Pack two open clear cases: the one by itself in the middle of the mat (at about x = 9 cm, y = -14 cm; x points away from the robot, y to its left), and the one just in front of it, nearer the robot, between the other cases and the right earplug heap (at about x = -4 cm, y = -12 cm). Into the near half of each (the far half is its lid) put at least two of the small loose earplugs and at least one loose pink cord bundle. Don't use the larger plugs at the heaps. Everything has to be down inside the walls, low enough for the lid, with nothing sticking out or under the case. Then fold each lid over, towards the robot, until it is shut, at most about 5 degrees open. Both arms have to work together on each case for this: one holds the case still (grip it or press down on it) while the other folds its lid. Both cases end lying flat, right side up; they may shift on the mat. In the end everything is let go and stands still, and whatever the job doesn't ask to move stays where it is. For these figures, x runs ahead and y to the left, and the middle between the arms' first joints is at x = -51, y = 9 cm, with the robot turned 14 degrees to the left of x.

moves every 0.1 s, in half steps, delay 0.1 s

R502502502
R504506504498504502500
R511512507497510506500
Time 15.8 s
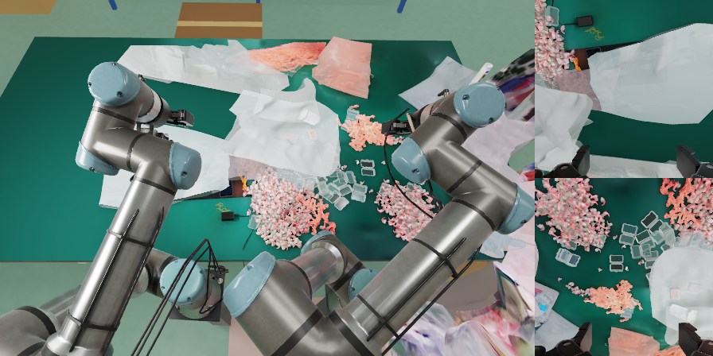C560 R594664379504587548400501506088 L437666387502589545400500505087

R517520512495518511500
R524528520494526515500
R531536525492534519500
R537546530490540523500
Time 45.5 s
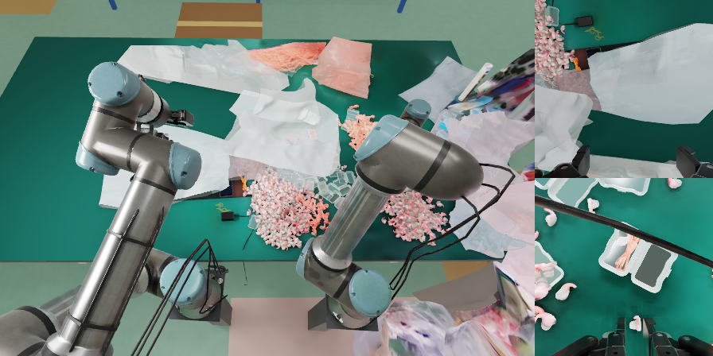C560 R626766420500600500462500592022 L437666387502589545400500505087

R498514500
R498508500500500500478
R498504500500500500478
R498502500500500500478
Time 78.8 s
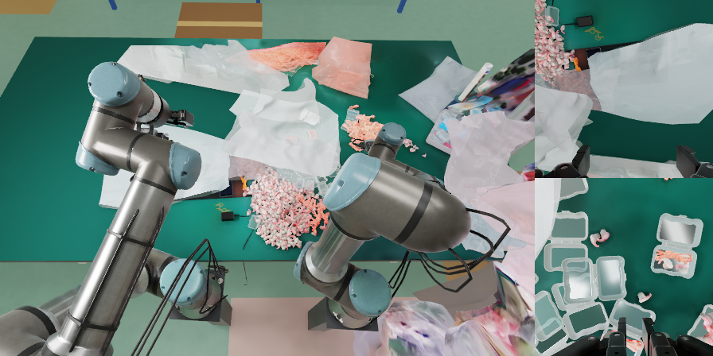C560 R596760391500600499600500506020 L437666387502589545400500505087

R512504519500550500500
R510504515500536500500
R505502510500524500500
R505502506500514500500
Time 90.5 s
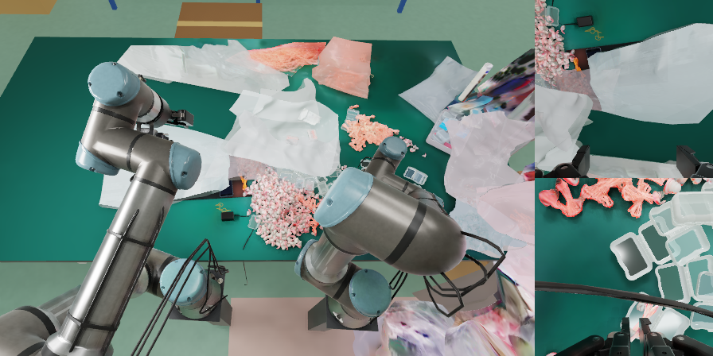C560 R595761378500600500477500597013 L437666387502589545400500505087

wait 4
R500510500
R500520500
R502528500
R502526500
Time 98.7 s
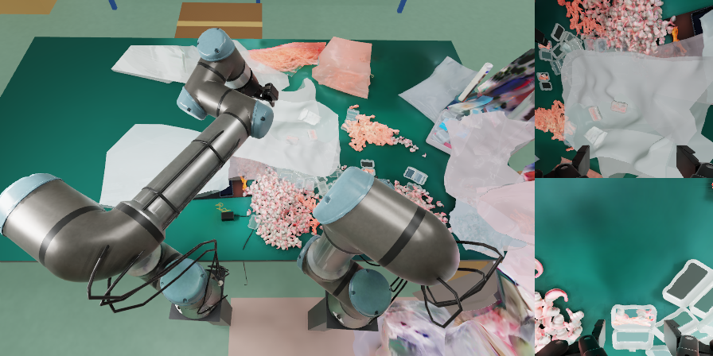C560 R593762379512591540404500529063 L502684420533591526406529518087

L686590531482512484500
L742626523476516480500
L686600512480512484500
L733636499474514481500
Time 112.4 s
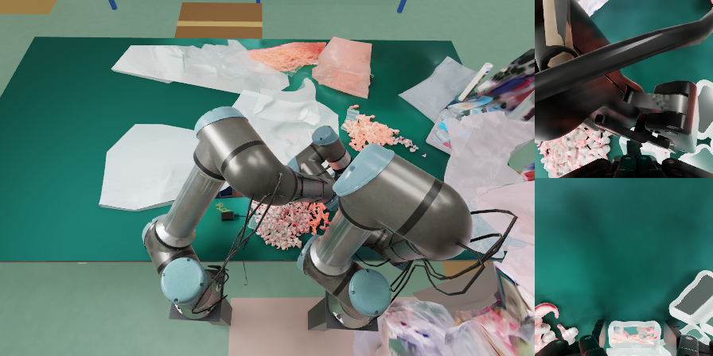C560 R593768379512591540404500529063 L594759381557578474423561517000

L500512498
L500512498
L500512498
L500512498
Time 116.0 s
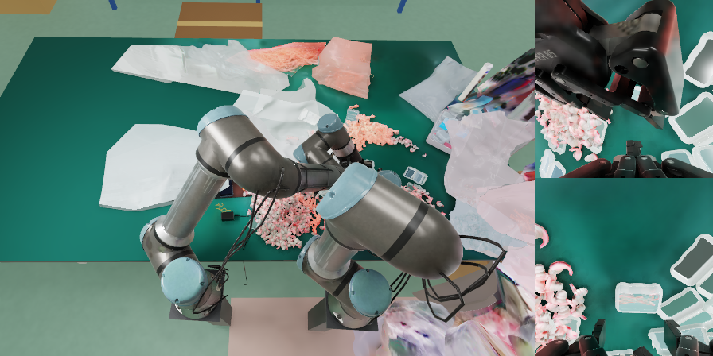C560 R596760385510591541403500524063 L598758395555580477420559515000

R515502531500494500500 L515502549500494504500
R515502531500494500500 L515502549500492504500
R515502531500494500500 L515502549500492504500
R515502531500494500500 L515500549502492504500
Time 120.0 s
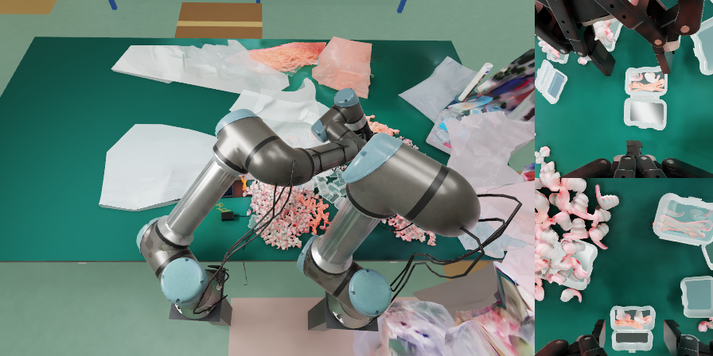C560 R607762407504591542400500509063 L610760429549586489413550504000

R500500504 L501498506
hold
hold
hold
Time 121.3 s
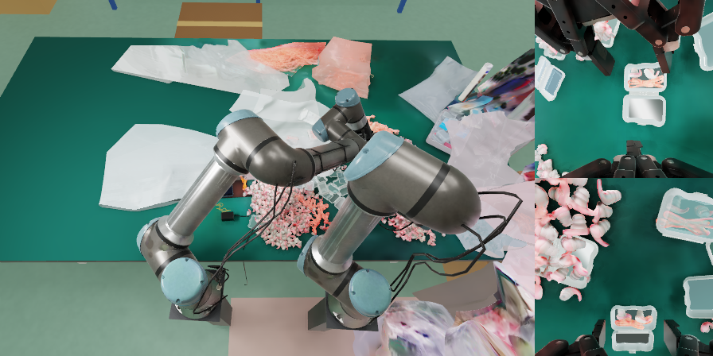C560 R607763408504591542400500508063 L610761430548587490413548504000

R502516498 L503506492
R502514498 L503506492
R502512498 L501508494
R502512498 L501508494
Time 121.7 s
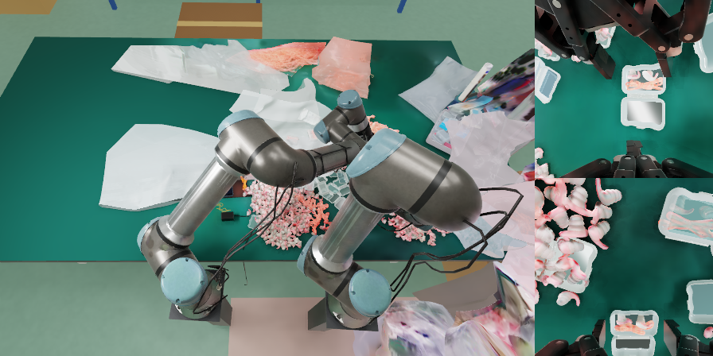C560 R607765408504591542400500508063 L610762429546588491412547505000

R500510498 L501510494
R500510498 L501510494
R500508498 L501512494
R500508498 L502512496
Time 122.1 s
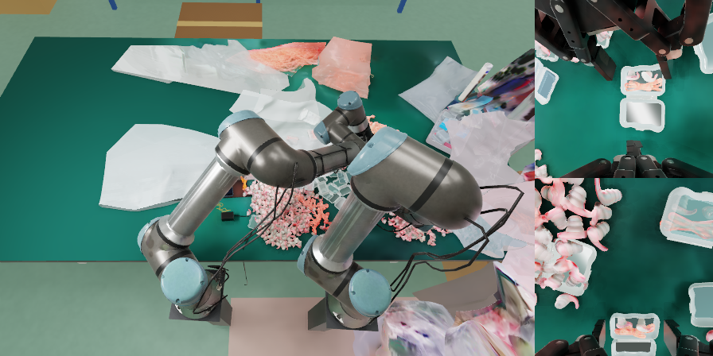C560 R607766408504591542400500508063 L610763428546588491412547505000

R500508498 L502512496
R500508498 L502510496
R500508498 L502510496
R500506498 L502510496
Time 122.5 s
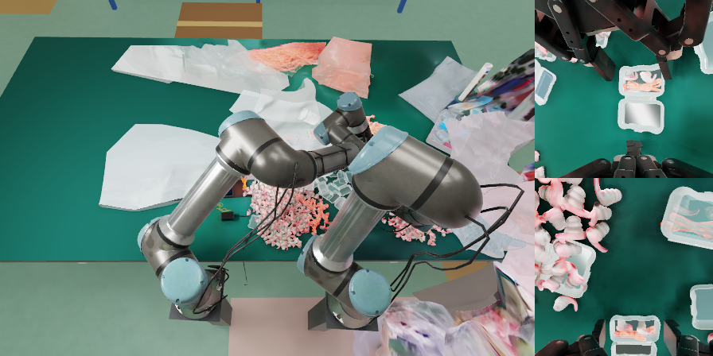C560 R607767408504591542400500508063 L610764428546588491412547505000

R500506498 L502510496
R500506498 L502510496
R500506498 L502510496
R500506498 L502510496
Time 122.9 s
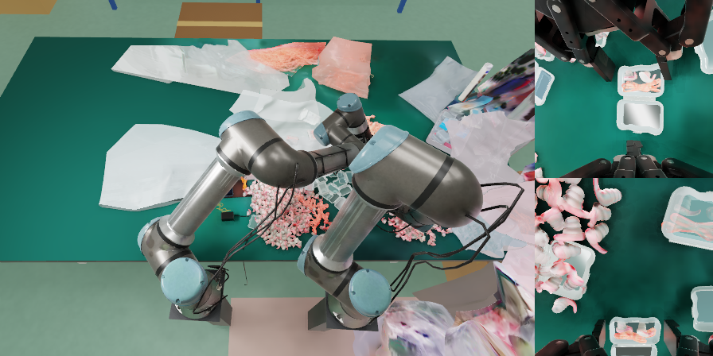C560 R607767408504591542400500508063 L610765428546588491412547505000

R502506498 L500512496
R502504498 L500510496
R502504498500500500493 L500508496
R502502498500500500493 L502506498
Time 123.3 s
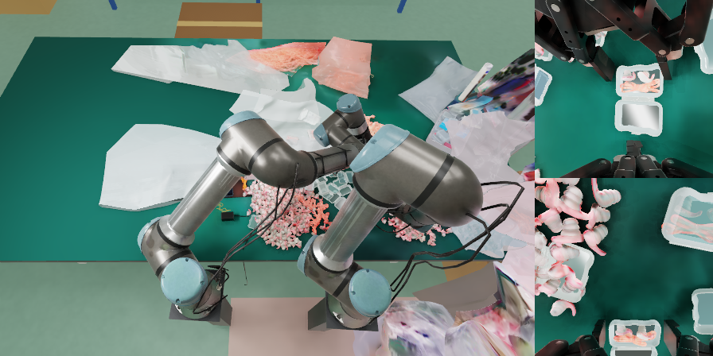C560 R607768408504591542400500508063 L610766428546588491412547505000

R500500500500500500493 L502504498
R500500500
hold
hold
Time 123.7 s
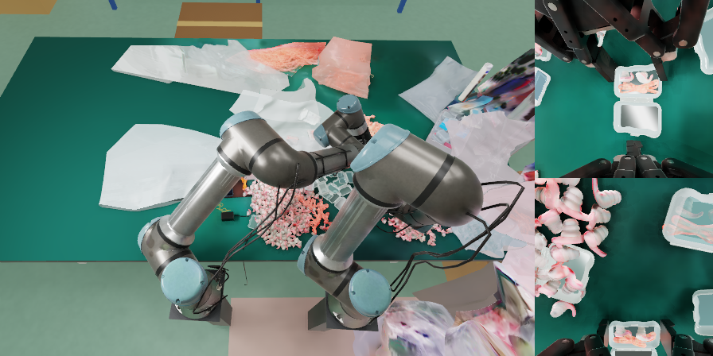C560 R607768407504591542400500508056 L610767428546588491412547505000

hold
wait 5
R500500500500500500488
R500500500500500500488
R500500500500500500488
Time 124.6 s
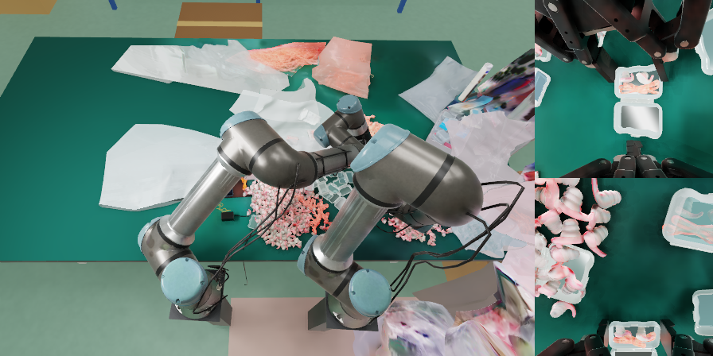C560 R607768407504591542400500508056 L610767428546588491412547505000

hold
R500500500500500500490
R500500500500500500490
R500500500500500500490
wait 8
L499498490
L498498478
L498490478500500498500
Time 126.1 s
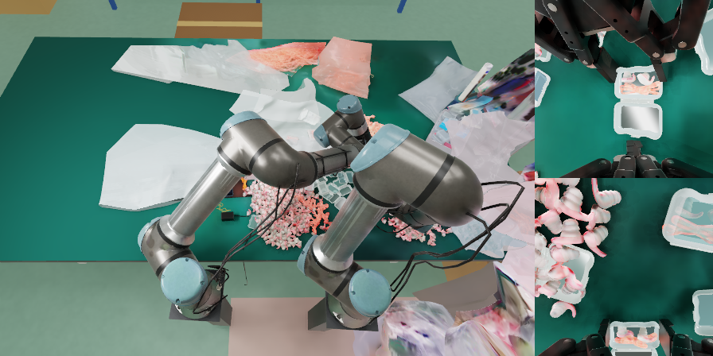C560 R607768407504591542400500508054 L610767427546588491412546505000

L500482482498500496500
L501476486497500494500
L501472488495500494500
L501470488495500494500
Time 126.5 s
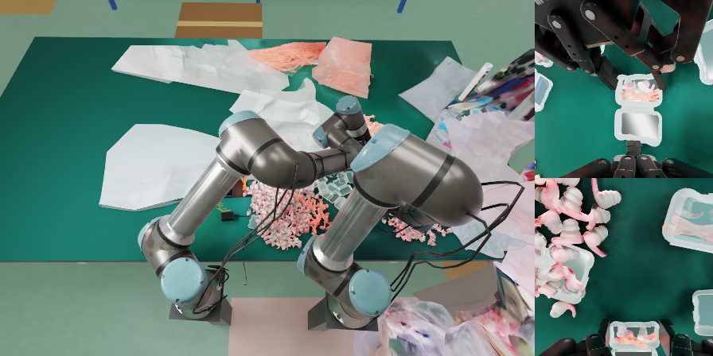C560 R607768407504591542400500508054 L610765425547588491412547505000

L499468488495500494500
L499470486493500495500
L498472484493500495500
L498474480493500495500
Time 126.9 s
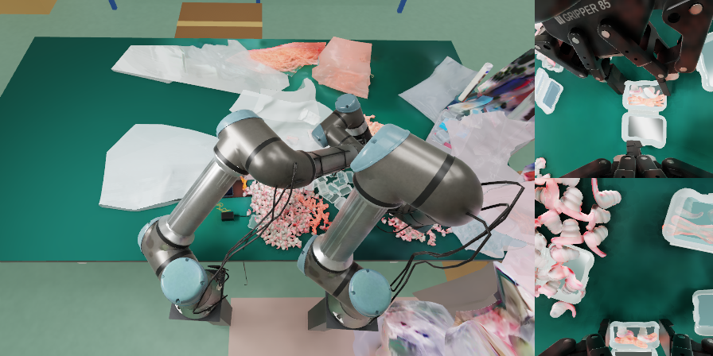C560 R607768407504591542400500508053 L610762424549587489413550504000

L498476478495500494500
L497478474495500492500
L497480474495500492500
L497484470495498492500
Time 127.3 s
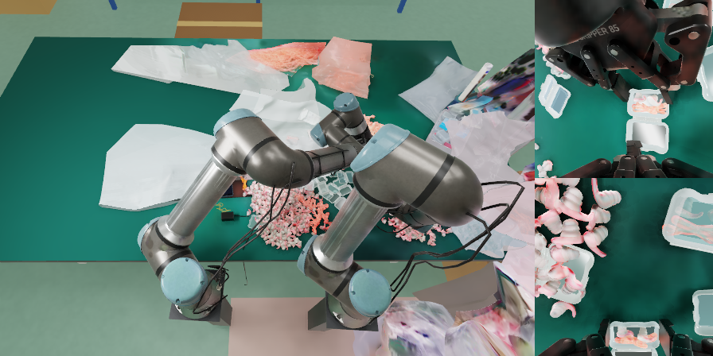C560 R607768407504591542400500508053 L610759422551585487414552503000

L497488470495498494500
L497490476496500496500
L499494476496500496500
L499496476
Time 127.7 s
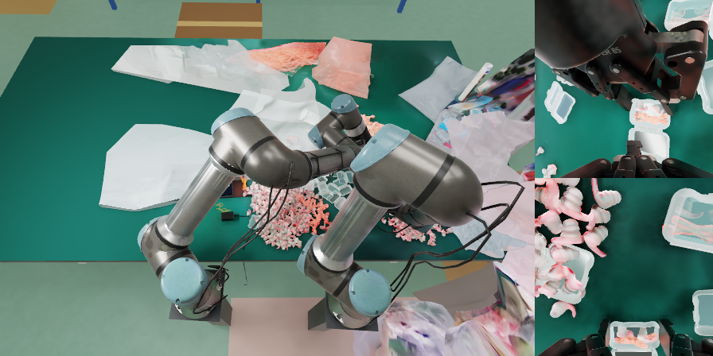C560 R607768407504591542400500508053 L609758419553584486416554501000

L499496476496500496500
L499498476
L500498478
L500498480
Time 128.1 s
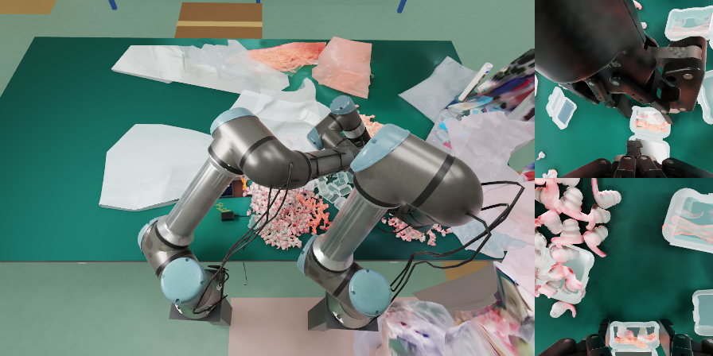C560 R607768407504591542400500508053 L609758416554583484416555500000

L500498482
L500498484
L501500486
L501500486
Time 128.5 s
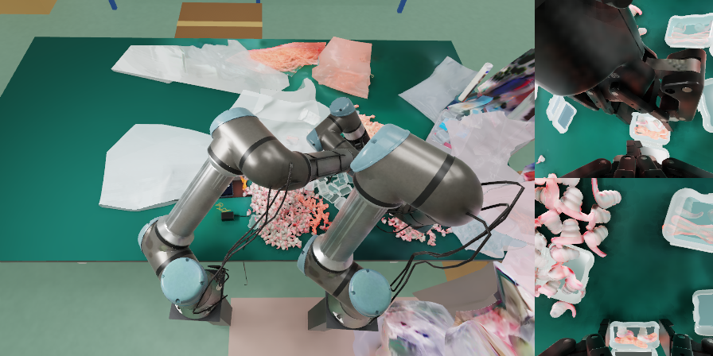C560 R607768407504591542400500508053 L609758415554582484416555500000

L501500486
L501500488
L501500488
L501500490
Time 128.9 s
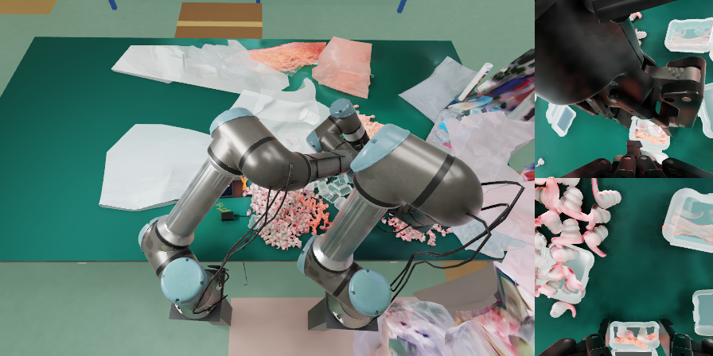C560 R607768407504591542400500508053 L609758413554582484416555500000

L501500490
L501500490
L501500490
L501500490
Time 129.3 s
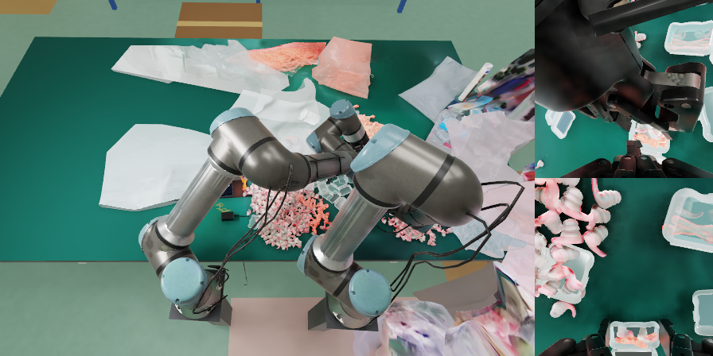C560 R607768407504591542400500508053 L608758412554582484416555500000

L501502490
L501502490
L501502490
L501500492
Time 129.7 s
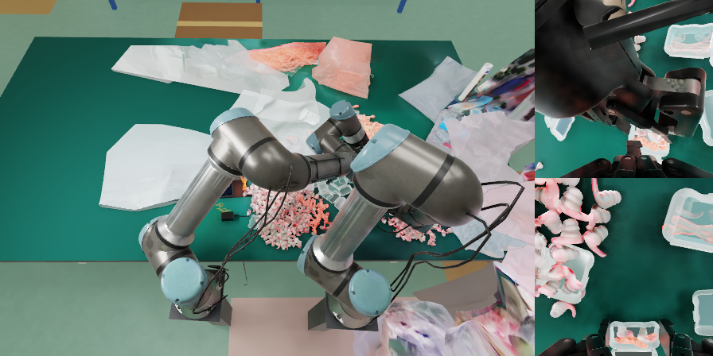C560 R607768407504591542400500508053 L608758411554582484416555500000

L501500492
L501498494
L502498496
hold
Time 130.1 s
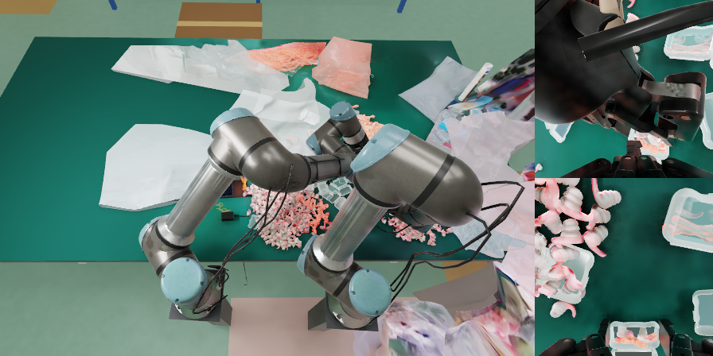C560 R607768407504591542400500508053 L608759411554582484416555500000

hold
R500500500500500500514
R500500500500500500509
R500500500500500500510
R500500500500500500510
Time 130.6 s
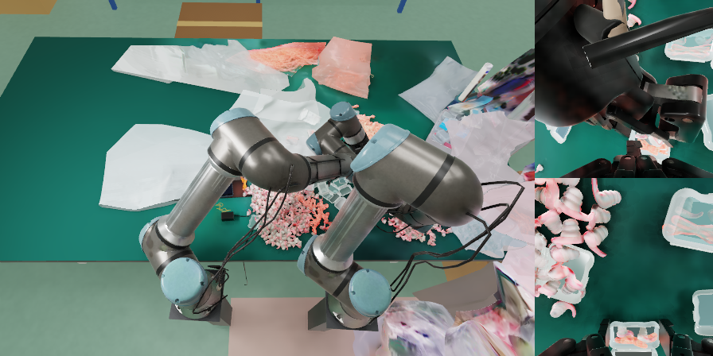C560 R607768407504591542400500508057 L609758410554582484417555500000

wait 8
L498504498
L497508494
L497510492
L499512490
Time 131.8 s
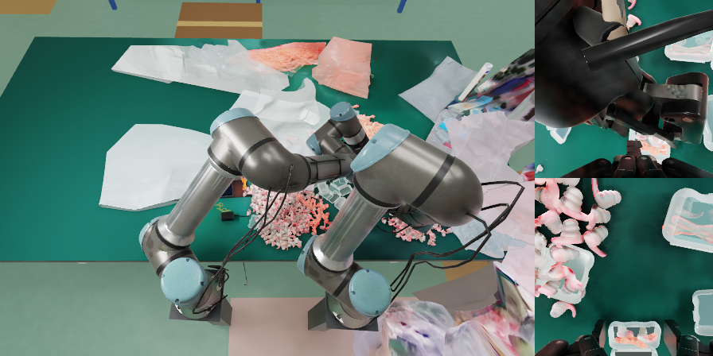C560 R607768407504591542400500508063 L609759410554582484417555500000

L499510492
L501510494
L500510496
L500512498
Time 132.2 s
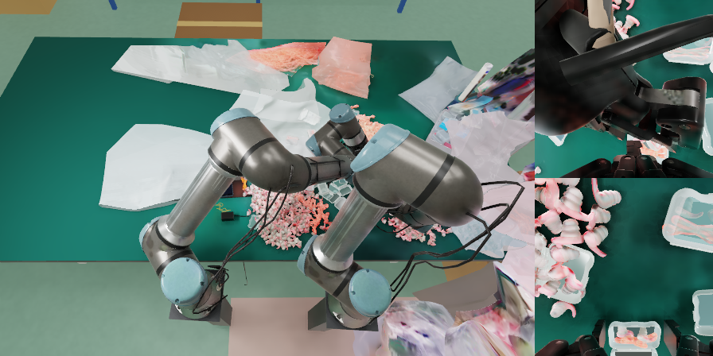C560 R607768407504591542400500508063 L608759409555582484417555500000

L500514498
L500514498
L500514498
L500514498
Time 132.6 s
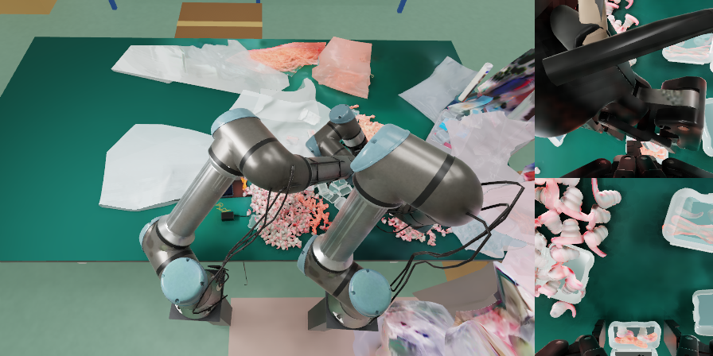C560 R607768407504591542400500508063 L608760409555582484417555500000

L500512498
L500512498
L500512498
L500512498
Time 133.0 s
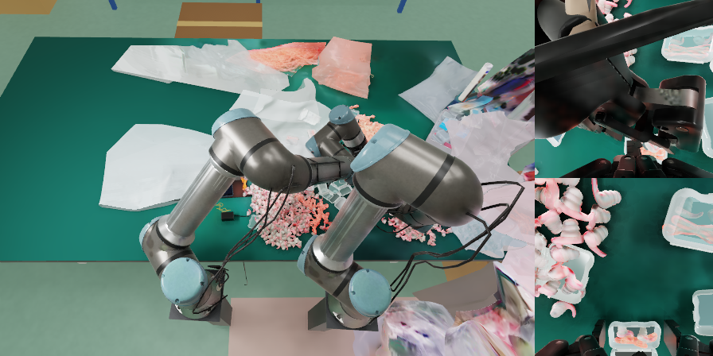C560 R607768407504591542400500508063 L608761409555582484417555500000

L500514500
L500514500
L500514500
L500512500
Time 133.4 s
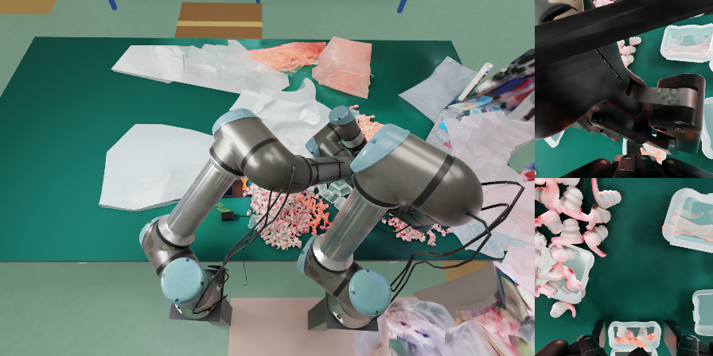C560 R607768407504591542400500508063 L608762409555582484417555500000

L500508500
L500506500
L500504500
L500504500
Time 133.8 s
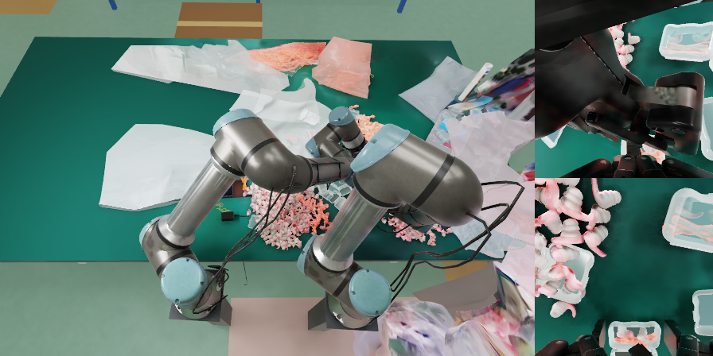C560 R607768407504591542400500508063 L608763409554582484417555500000

hold
hold
hold
hold
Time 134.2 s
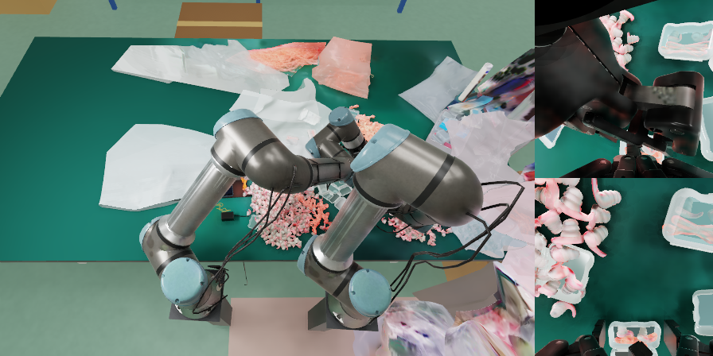C560 R607768407504591542400500508063 L608764409554582484417555500000

hold
L500500500
L500502500
hold
hold
hold
hold
hold
L500502500
hold
hold
hold
hold
hold
L500502500
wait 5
L500502500
L500504500
hold
hold
hold
hold
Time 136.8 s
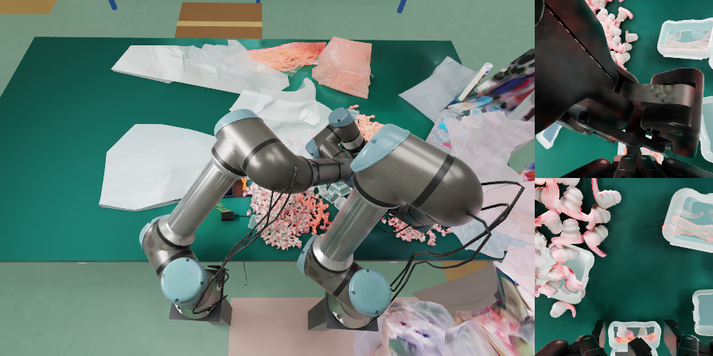C560 R607768407504591542400500508063 L609765409554582484417555500000

hold
L500488502
L501476506
L501468508
R500500500500500500493 L502466520
R500500500500500500493 L503468530502500500500
R500500500500500500493 L504474538504500502500
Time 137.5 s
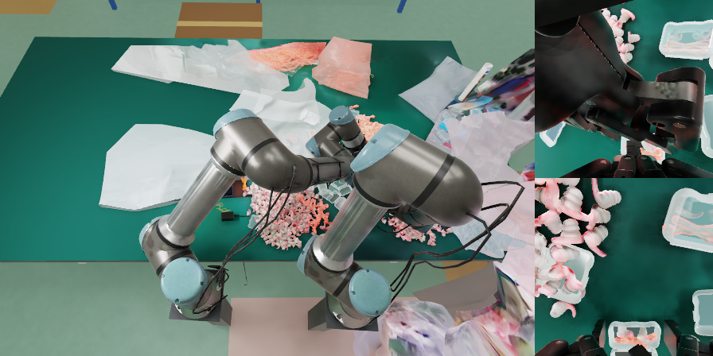C560 R607768407504591542400500508063 L609763410554582484416555500000

L505476544
L505482546
R500500500500500500488 L503490546504500504500
R500500500500500500488 L503494544
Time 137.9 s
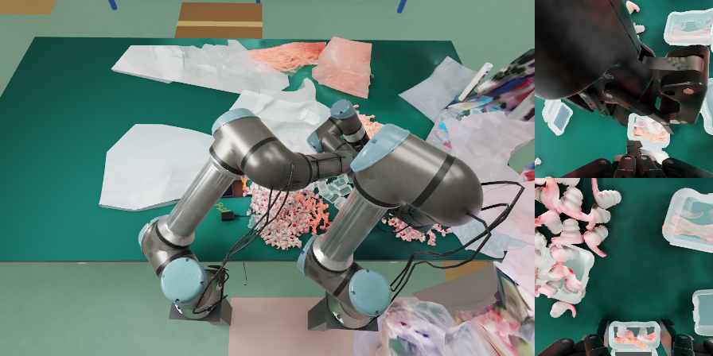C560 R607768407504591542400500508056 L609760415554583485416555501000

R500500500500500500488 L502496540505500506500
L502498538
R500500500500500500490 L502500534
R500500500500500500491 L501500532
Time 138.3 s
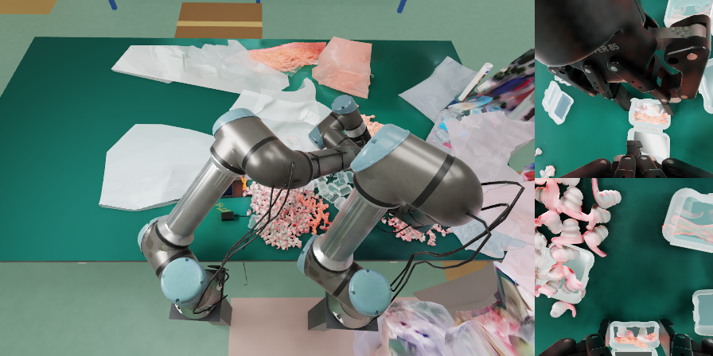C560 R607768407504591542400500508053 L610759420552584486415553502000

R500500500500500500491 L501500528502500504500
L503500526
L503500524
L502500520
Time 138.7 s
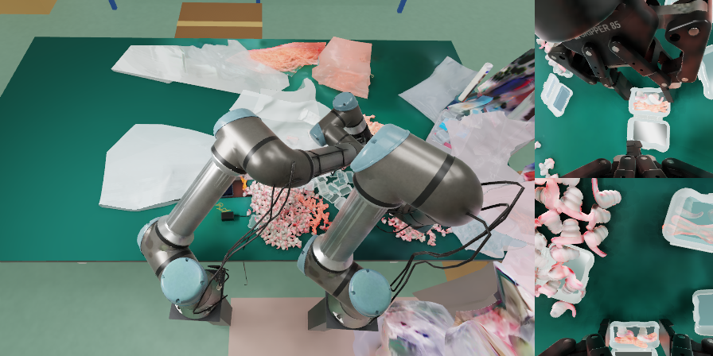C560 R607768407504591542400500508053 L610759423551585487415552502000

L500502518502500502500
L500502516
L499504514
L499504514502500502500
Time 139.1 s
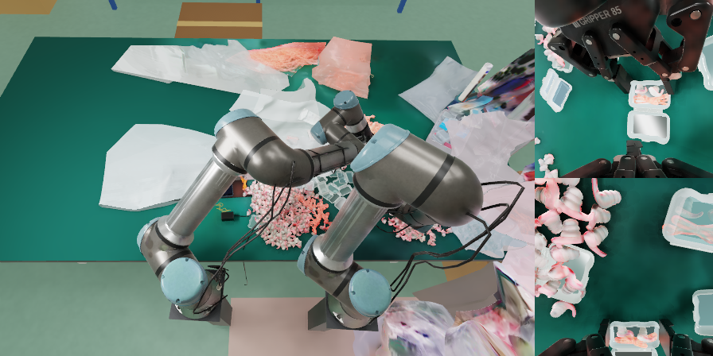C560 R607768407504591542400500508053 L610759425551585487414551503000

L499504512
L501504512502500504500
L501504510
L501504510
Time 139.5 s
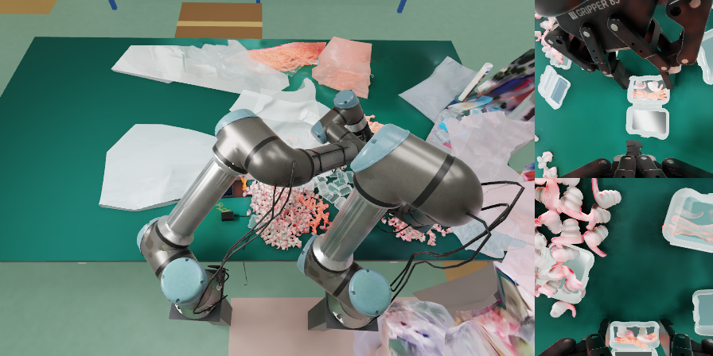C560 R607768407504591542400500508053 L610760426550586488414551503000

L501504508
L501504508
L501504508
L499504510502500502500
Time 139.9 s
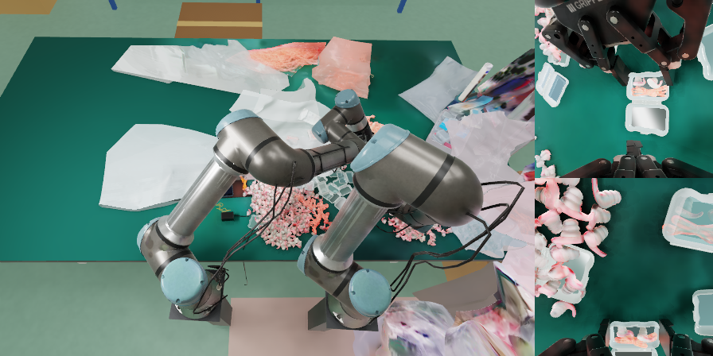C560 R607768407504591542400500508053 L610761427549586488414550503000

L499504510
L499504510
L499504510
L499502508
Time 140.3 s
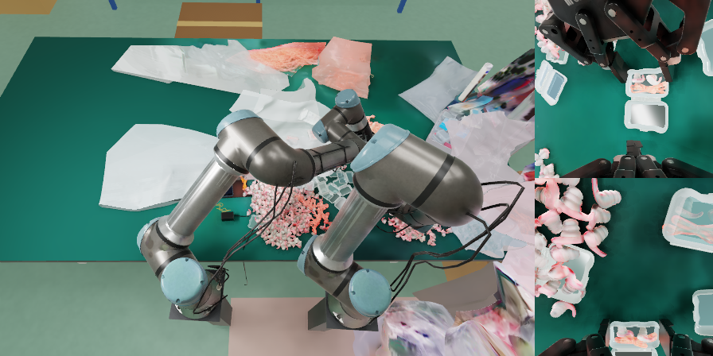C560 R607768407504591542400500508053 L610761428549586489413550504000

L499502506
L500500504
hold
hold
hold
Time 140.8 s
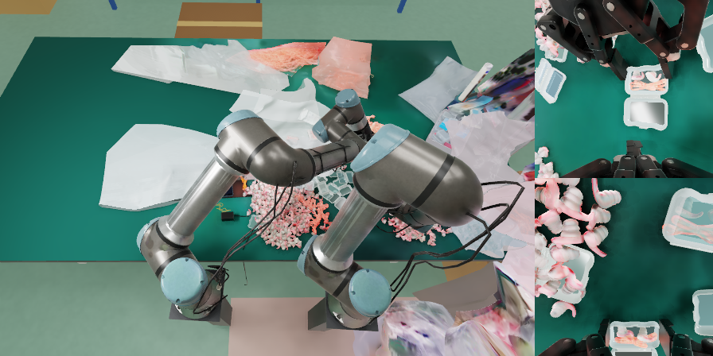C560 R607768407504591542400500508053 L611761429549587489413549504000

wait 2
L500512496502500504500
L499524492505500506500
L499524492505500506500
L499530488505500506500
L499530488
